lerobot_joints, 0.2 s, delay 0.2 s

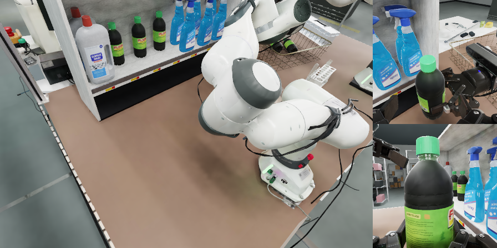R joints 44 46 8 -79 134 138 -149, 532 219 277, 22 97 -1, 97 -22 -1, 66. L joints 80 78 -111 -153 115 132 -59, 475 253 375, 71 -49 -50, -57 -82 0, 88. Camera -58 1145 768, 47 -47 -75, -63 -77 9
{"right_j1.pos": 43.8, "right_j2.pos": 46.2, "right_j3.pos": 7.7, "right_j4.pos": -79.0, "right_j5.pos": 133.8, "right_j6.pos": 138.1, "right_j7.pos": -149.1, "right_grip.pos": 74, "left_j1.pos": 80.0, "left_j2.pos": 78.3, "left_j3.pos": -111.2, "left_j4.pos": -152.6, "left_j5.pos": 114.8, "left_j6.pos": 132.1, "left_j7.pos": -59.4, "left_grip.pos": 100}

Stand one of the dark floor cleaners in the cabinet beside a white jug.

{"right_j1.pos": 43.8, "right_j2.pos": 45.9, "right_j3.pos": 7.7, "right_j4.pos": -78.9, "right_j5.pos": 133.6, "right_j6.pos": 137.8, "right_j7.pos": -148.7, "right_grip.pos": 30, "left_j1.pos": 79.9, "left_j2.pos": 78.6, "left_j3.pos": -111.0, "left_j4.pos": -152.6, "left_j5.pos": 114.8, "left_j6.pos": 132.1, "left_j7.pos": -59.2, "left_grip.pos": 100}
